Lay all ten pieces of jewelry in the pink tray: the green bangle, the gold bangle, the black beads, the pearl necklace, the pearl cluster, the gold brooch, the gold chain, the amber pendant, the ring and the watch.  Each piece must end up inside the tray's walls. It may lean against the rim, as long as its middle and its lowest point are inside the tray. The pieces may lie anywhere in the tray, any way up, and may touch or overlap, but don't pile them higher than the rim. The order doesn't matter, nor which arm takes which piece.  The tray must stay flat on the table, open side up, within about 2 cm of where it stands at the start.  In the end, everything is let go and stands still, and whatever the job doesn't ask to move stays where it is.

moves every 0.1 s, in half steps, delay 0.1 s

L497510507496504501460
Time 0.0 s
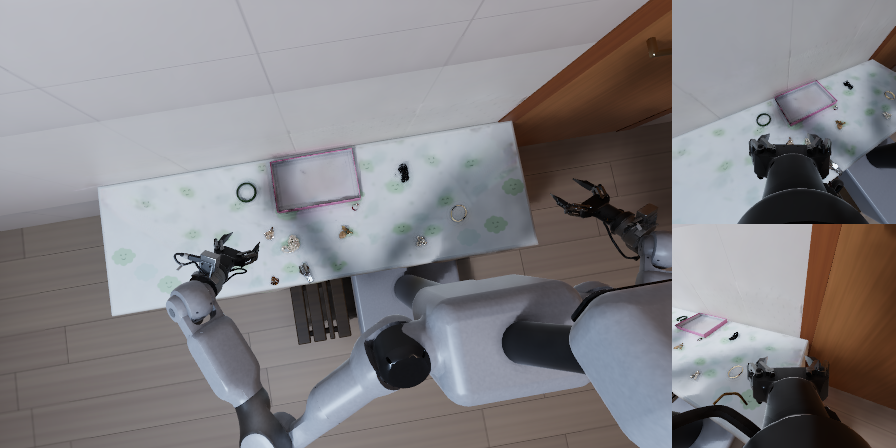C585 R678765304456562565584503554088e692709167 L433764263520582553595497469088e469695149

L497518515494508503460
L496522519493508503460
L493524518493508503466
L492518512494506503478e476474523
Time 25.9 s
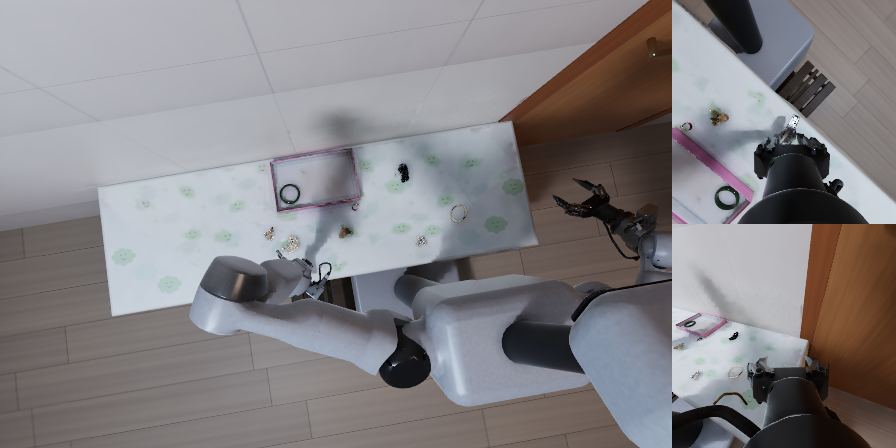C585 R678765304456562565584503554088e692709167 L473808235499600500439500420037e455644232

L505498495e496500491
L505498495
L505500495
L505500495
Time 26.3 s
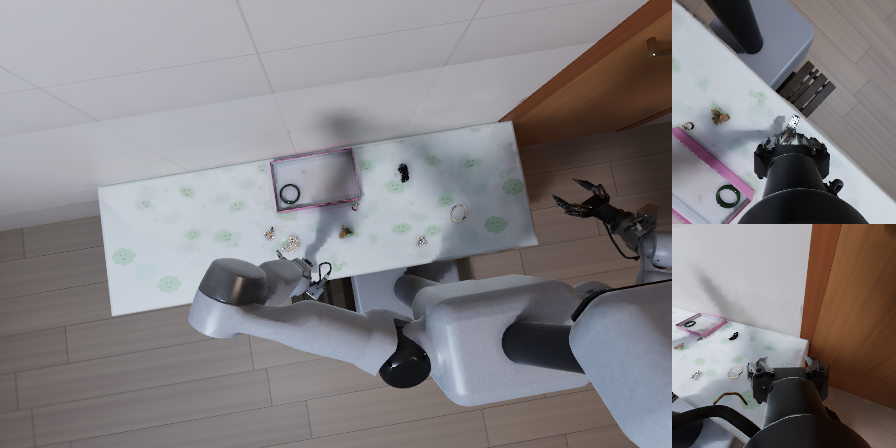C585 R678765304456562565584503554088e692709167 L473808235499600500439500420037e455643231

L504500497
hold
hold
hold
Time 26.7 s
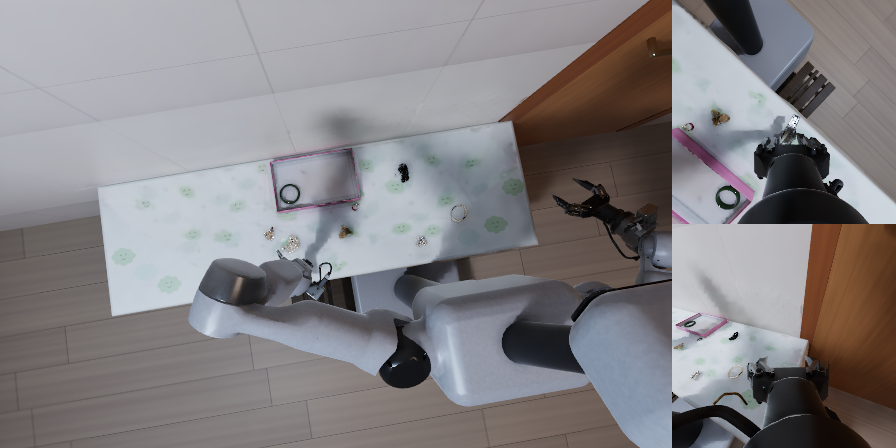C585 R678765304456562565584503554088e692709167 L473808235500600500439500420037e455643231

L502496510500498500500
L502494522500494500500
L501492535502492500500
L497492537502494502500
L494494530
